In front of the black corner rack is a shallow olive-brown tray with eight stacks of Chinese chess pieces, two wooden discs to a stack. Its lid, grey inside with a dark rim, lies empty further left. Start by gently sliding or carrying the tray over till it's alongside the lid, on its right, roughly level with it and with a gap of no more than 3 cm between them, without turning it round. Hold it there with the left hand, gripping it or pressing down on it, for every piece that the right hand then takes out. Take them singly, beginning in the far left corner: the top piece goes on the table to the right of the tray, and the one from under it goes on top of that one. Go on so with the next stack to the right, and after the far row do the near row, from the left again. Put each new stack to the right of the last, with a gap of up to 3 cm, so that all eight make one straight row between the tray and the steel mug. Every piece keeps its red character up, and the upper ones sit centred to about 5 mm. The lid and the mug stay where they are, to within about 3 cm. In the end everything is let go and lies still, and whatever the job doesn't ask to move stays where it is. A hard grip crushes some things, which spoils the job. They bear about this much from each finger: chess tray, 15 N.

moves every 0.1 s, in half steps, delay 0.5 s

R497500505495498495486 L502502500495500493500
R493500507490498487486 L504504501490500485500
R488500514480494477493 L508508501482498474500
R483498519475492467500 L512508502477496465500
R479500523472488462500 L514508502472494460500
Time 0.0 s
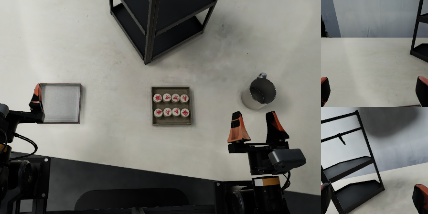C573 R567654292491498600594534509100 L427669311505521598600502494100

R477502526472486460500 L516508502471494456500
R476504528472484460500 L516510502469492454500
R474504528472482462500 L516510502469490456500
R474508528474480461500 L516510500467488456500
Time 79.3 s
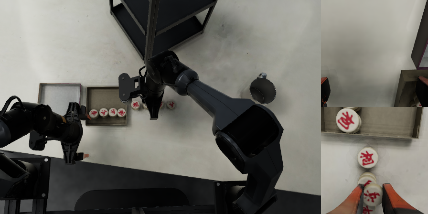C573 R508706314490599496493503600024 L464709286532595502498499600100

R524496500 L500504498
R516502500 L500504498
R512508500 L500504498
R512510500 L500504498
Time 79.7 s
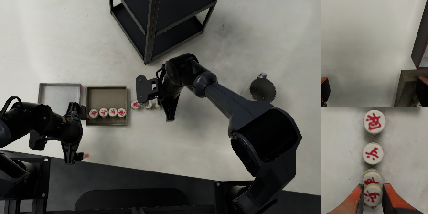C573 R519706313489599496493503600024 L464709286532595502498499600100

R506504501 L500504498
R502506502 L500504498
R500510500 L500504498
R500516498 L500504498
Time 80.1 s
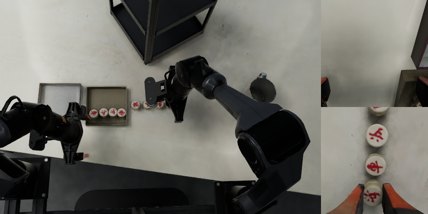C573 R525708313489599497491502600024 L464709286532595502498499600100

R502520498 L500504498
R502514498 L500504498
R500508498 L500504498
L500504498
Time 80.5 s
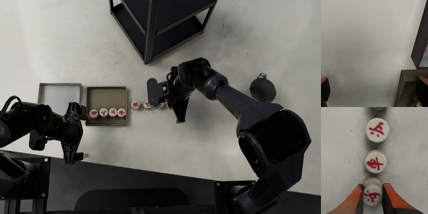C573 R526709313489599498491501600024 L464709286532595502498499600100

L500504498
L500504498
L500504498
L500504498
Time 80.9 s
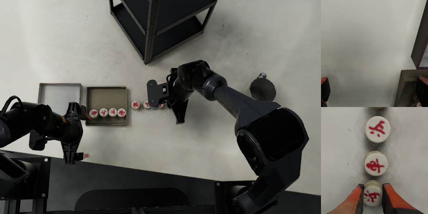C573 R526711313488599498491501600024 L464709286532595502498499600100

L500504498
L500504498
L500504498
L500504498
L500504498
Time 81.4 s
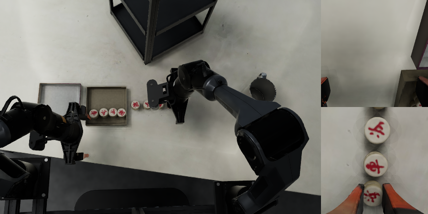C573 R526711313488599498492501600024 L464709286532595502498499600100

L500504498
L500504498
R502500500498500500514 L499504496
R502500500498500500513 L500504498
R502500500498500500508 L500504498
R498496502 L500504498
R498494502 L500504498
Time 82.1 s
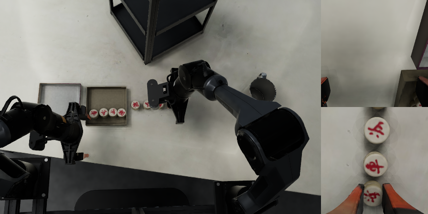C573 R526711313487599498492501600024 L464709286532595502498499600100

R498494502 L500504498
R498476502 L500490498
R498456502 L500476500
R476452500 L499466506
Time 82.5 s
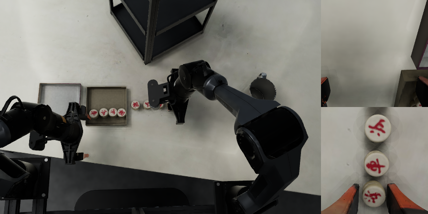C573 R526712312487599497492503600035 L464709286532595502498499600100

R455458499 L498460512
R432472494503502504500 L506462558507502495500
R419482488503500506500 L517466603517502489500
R419490488501500506500 L522472620521504489500
R415496488499502506500 L520478624519506491500
R411496489499502508500 L520478624519506491500
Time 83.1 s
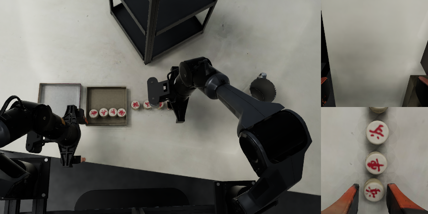C573 R524708312486599496493503600035 L461709282528596495498506600100

R415496486499502508500 L518478623519504491500
R413496487499502508500 L516480625519504491500
R411496487499502508500 L515480627519506493500
R413494487499502508500 L512480624519506493500
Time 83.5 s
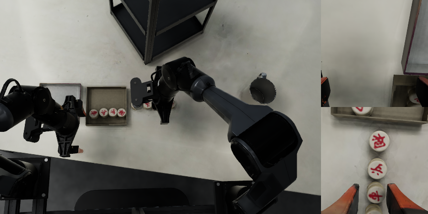C573 R514705311484599497492501600035 L460707288527596492499509600100

R428494488499502506500 L510478626519506493500
R440496489499502506500 L509478628519506495500
R452498491 L508478624519506495500
R454498491 L506478624519506495500
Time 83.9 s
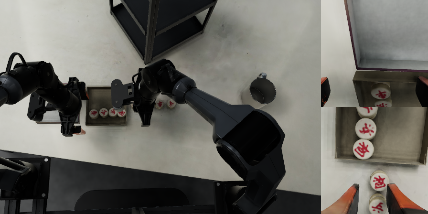C573 R499706309480598497492501600035 L462707303528595491500510600100

R452498491499502504500 L505478627519506495500
R454496491 L506478620519504495500
R448496491499502506500 L506484592520504497500
R444498490 L506488566520502497500
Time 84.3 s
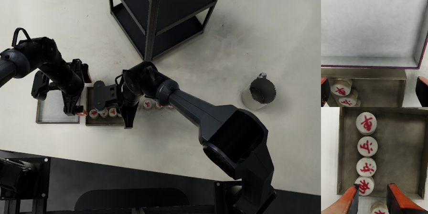C573 R488706308477597497493501600035 L462708317529595490503510599100

R456498490 L505488550518502497500
R460496490501500504500 L505486550519502495500
R462496491 L505484550521502495500
R462496491499500504500 L506482552521502495500
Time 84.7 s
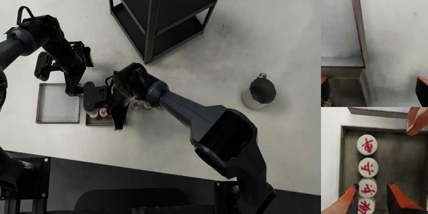C573 R481706307475597497493501600035 L462708330529595489505510599100

R467496493 L508482551521500495500
R473498492 L508486551521500495500
R475500494 L508488551521498495500
R479500493 L508488553523498495500
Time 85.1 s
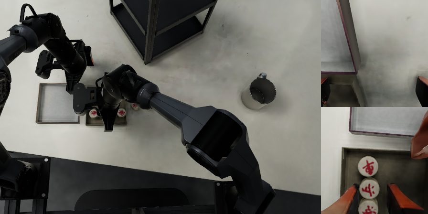C573 R474707306473596497494501600035 L462710331529595487506511599100

R485498494 L508494553523498495500
R489496496 L508498551521498495500
R492494497 L507500549522498497500
R493494497 L507500549522498497500
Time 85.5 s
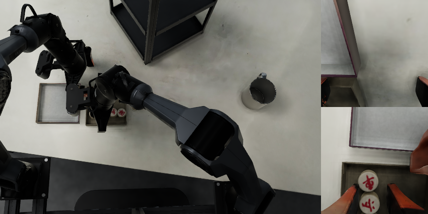C573 R470707305472596497494501600035 L462711331529595487507512599100

R493494497 L505498550522498497500
R493494497 L506498552522498497500
R495496497 L506498552522498497500
R498498498 L506498552522498497500
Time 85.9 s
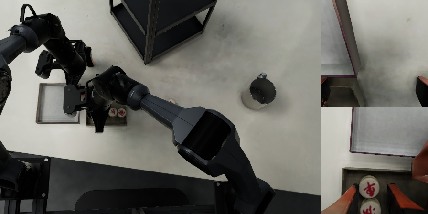C573 R468708305472596497494502600035 L462711331529595487507512599100

L505498550522496497500
L505498550522496497500
L505498550520496497500
L503498550520496497500
L503498550520496497500
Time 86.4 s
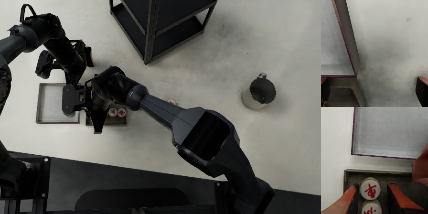C573 R468707304472596496494502600035 L462711331529595487507512599100

L505498550520496497500
L505498550520498499500
L505498550522498499500
L505498550520496497500
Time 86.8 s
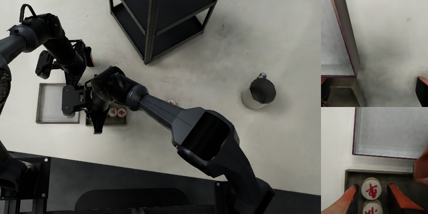C573 R468707304472596496494502600035 L462711331530595487507512599100

L503498550520496497500
L500500500500500500500
L500500500
L501500504
L499500508
L499500508
L499500508
L499500508
L499500508
L501500508
L501488508506500499500
L501474510508498499500
L503470518512498498500
L504468526514498498500
L505466534516498498500
L506464540518498497500
L506462542520498497500
L507464546520498497500
L507468549522498497500
L508470551522498497500
L507470546520498497500
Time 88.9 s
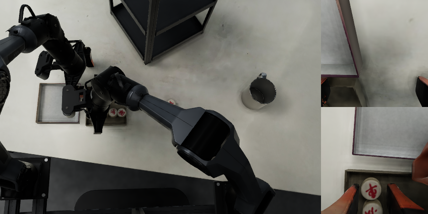C573 R468707304472596496494502600035 L462711330530595487507512599100

L508470539516498498500
L507470533514498498500
L507472531514500498500
L505472532514500498500
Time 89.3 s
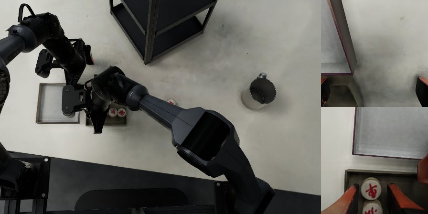C573 R468707304472596496494502600035 L462710332530595490506509599100

L505472532514498498500
L504476526512498498500
L502482516508500499500
L501490508
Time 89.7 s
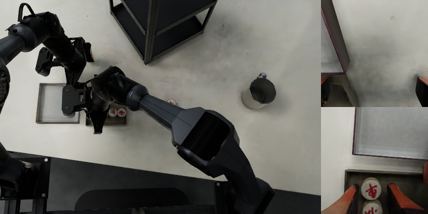C573 R468707304472596496494502600035 L462710334530595492506507600100

L501496504
hold
hold
hold
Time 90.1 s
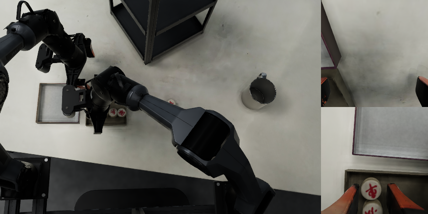C573 R468707304472596496494502600035 L463708337531595496506502600100

hold
R500506498 L500504498
R499512496 L499508496
R499514496 L499510496
R500518498 L499512494
R502522500 L499516492
R502520500 L499520492
R502516498 L499524492
R502512498 L499522492
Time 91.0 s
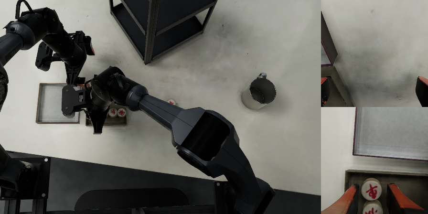C573 R467707304472596496494502600035 L463707338531595497506501600100

R502510498 L498520488
R504510497 L500518486494500499500
R504510497 L500518486494500499500
R502508498 L502518488494500499500
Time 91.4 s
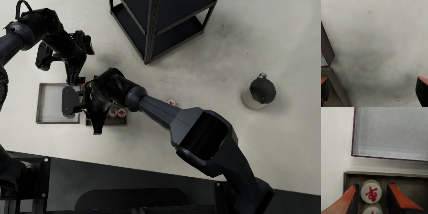C573 R467709304472596497494502600035 L463707338531595499506500600100

L502518488
L502514490
L501508494
L501504496
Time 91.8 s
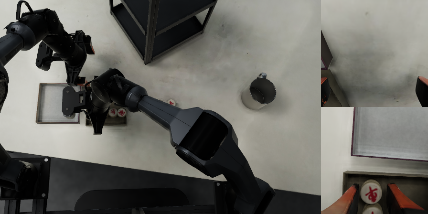C573 R467709304472596497494502600035 L463708339531595499506499600100

L499504496
L499504496
L499504496
L500504498
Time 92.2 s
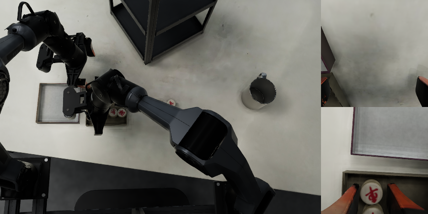C573 R468710304472596497494502600035 L463709338531595498506501600100

hold
hold
L498504498
L500508498
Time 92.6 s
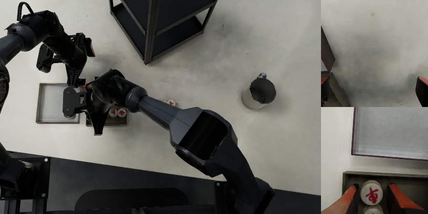C573 R468710304472596496494502600035 L463709338531595497506501600100

R500500500500502500480 L500506498
R500500500500502500480 L500506498
R500498500500502500491 L498506498
R500498500500502500493 L498506498
R500500500500500500493 L498506498
R500498500500500500493 L498506498
R498484500 L498506498
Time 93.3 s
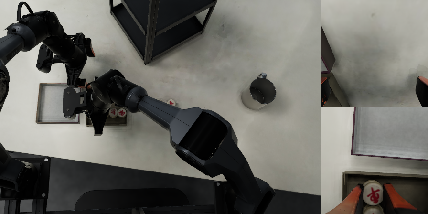C573 R468710304472596496494502600025 L463709338532595497505501600100

R496470501 L498506500
R496462501 L500504500
R498456500 L500504498
R523470505 L498506498
R548484509 L498506500
R573494514 L500506498
R584496520 L500504498
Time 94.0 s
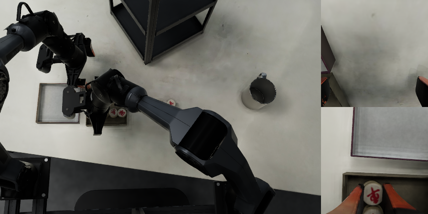C573 R467709304472596496495502600024 L463709338532595497505501600100

R578492521 L500504500
R578490521 L498506498
R580492521 L500504500
R578492519 L500504500
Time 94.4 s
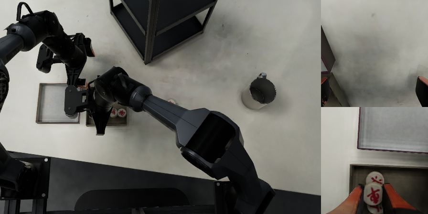C573 R470706303472596495495503600024 L463709338532595497505501600100

R578492519 L498504498
R580492519 L498504498
R577494517 L500504500
R579494517 L500506498
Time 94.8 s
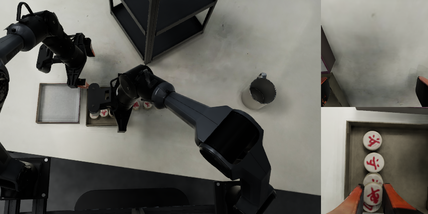C573 R486706305473596495495504600024 L463709338532595497505501600100

R581494516505498503490 L498504498
R577494515 L498504500
R579494517 L498506500
R581494516 L500506498
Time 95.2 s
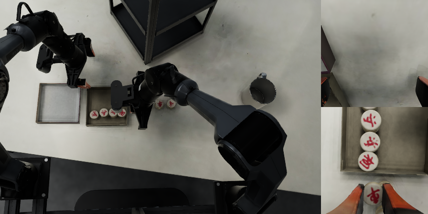C573 R499706307472596495495504600024 L463709338532595497505501600100

R579494515502496502490 L500504500
R579498513 L498504500
R574502511 L498504498
R568502508 L500506498
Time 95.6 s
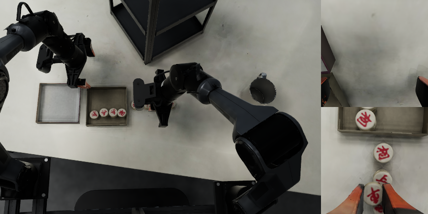C573 R512706309471596496495503600024 L463709338532595497505501600100

R555502504 L500506498
R536510499 L500504500
R522516497 L498504500
R514520496 L498504498
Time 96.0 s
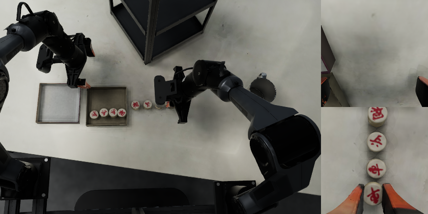C573 R525706312470595497494501600024 L463709338532595497505501600100

R512520500 L500504500
R508516501 L500504500
R506516499 L500504498
R504518499 L500506498
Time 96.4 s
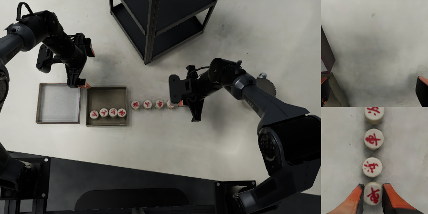C573 R534707313470595498493501600024 L463709338532595497505501600100

R504520497 L500504500
R504520499 L500504500
R504514499 L500504498
R504508499 L498504500
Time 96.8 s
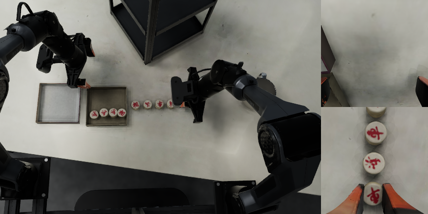C573 R535710313470595498493500600024 L463709338532595497505501600100

R504506497 L500506500
R504504497 L500504498
R502504498 L498504498
L500504500
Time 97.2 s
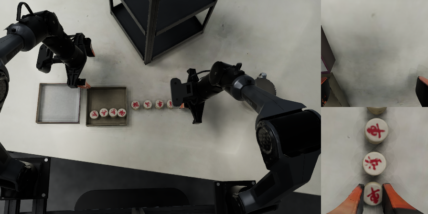C573 R535712313470595497493500600024 L463709338532595497505501600100

L500504500
L500504498
L500504498
L500506498
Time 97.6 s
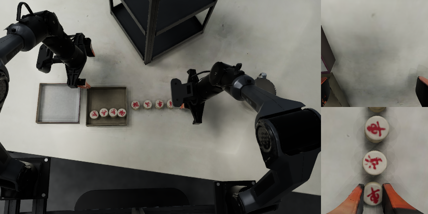C573 R535713313470595497493501600024 L463709338532595497505501600100

L498506500
L500504500
L500504500
R500500500498500500514 L498504500
R500500500498500500513 L498504500
R500500500500500500508 L500504498
L500504498
L500504500
L498504500
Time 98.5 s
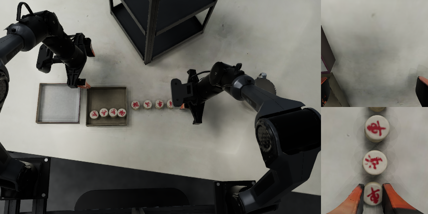C573 R535713313469595497493501600025 L463709338532595497505501600100

R500478502 L498504500
R500458500 L500506500
R488446500 L500504498
R478444501 L498504498
R451462497 L500504500
R428478490 L500504500
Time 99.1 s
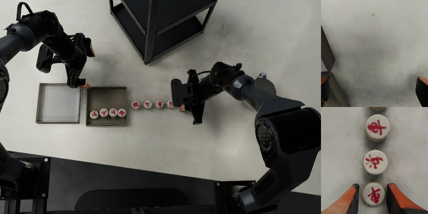C573 R535713313469595496493501600035 L463709338532595497505501600100

R420488490 L500506498
R416492490502502498500 L500504498
R414496494 L500504500
R417498496 L500504500
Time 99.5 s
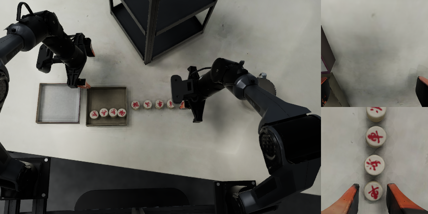C573 R533707313469595496494502600035 L463709338532595497505501600100

R417498498 L500506500
R415496498 L500504498
R415496498 L500504500
R415496498 L500504500
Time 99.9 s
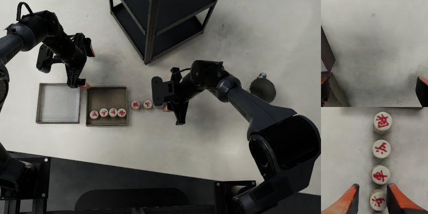C573 R520705310470595495493503600035 L463709338532595497505501600100

R413496497 L500504498
R415496496 L498504500
R414494494502502500500 L500506500
R414494492 L500504498
